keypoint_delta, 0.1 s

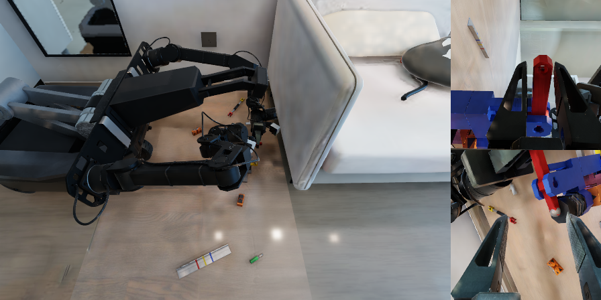R 66 702 599, 49 71 51, -36 70 -62, 49. L 148 768 626, -4 0 -100, -1 -100 0, 22. Camera 980, 1 79 61, 100 -1 0

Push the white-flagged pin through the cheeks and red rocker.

R500500500501497503498503497 L501498504500495499501508500
